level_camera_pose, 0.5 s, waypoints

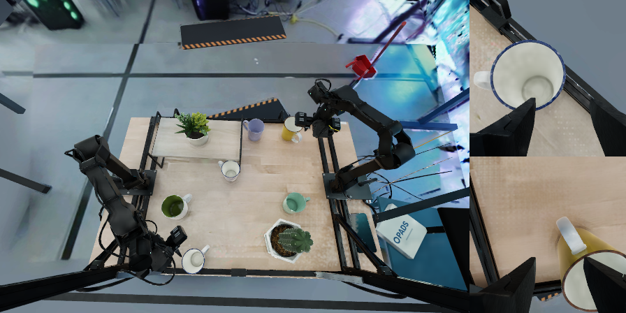R 347 759 473, -7 100 5, -99 -8 13, 36. L -212 782 -52, 45 79 -42, -74 6 -67, 42. Camera 932, 0 91 41, 100 0 0
R587690368493600505401492513036 L447696237545579458426506433042

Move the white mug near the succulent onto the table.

R589688353491599511401490513036 L447696236545578457426506433042
